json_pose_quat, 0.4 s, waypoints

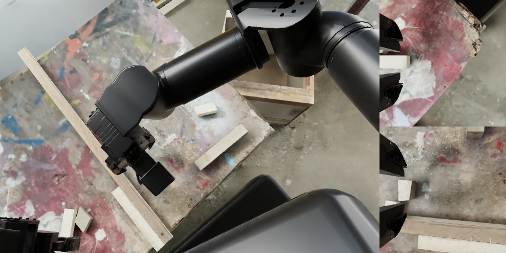R 363 14 42, 0 0 -100, -6 100 0, 44. L 318 264 48, -1 -1 -100, 71 70 -1, 35. Camera 171 3 877, 19 -16 -97, -64 -77 0
{"right": {"position": [0.363, 0.014, 0.042], "rotation": [0.000, 0.030, -1.000, 0.000], "gripper": 0.044}, "left": {"position": [0.318, 0.264, 0.048], "rotation": [0.005, -0.385, -0.923, 0.005], "gripper": 0.035}}

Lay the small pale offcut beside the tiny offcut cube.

{"right": {"position": [0.363, -0.028, 0.048], "rotation": [0.001, 0.007, -1.000, 0.002], "gripper": 0.006}}
